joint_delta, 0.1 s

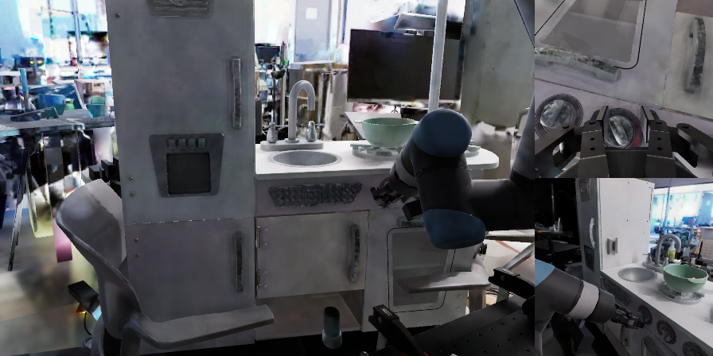R joints -201 -50 128 -221 -96 166, 607 -122 210, 69 -39 -61, 30 92 -25, 34. Camera -50 518 494, 85 -45 -26, -47 -88 0

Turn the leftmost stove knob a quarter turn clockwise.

R510504493504492612501
